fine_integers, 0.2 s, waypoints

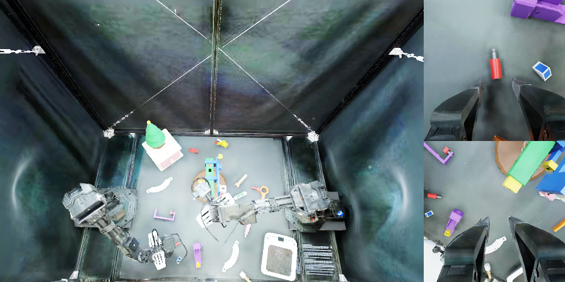R -42 3 270, 24 18 -95, 62 -79 1, 21. L -175 186 30, 19 -49 -85, -93 -37 1, 33. Camera -217 19 1256, 44 -1 -90, 1 -100 2
-4198,264,27025,-28517,-9915,-4465,2123,-17467,18641,3049,22840,-15458,6359,3309

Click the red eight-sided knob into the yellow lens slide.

-4212,240,27024,-28511,-9939,-4464,2044,-17060,17863,2161,22911,-15359,6331,3246
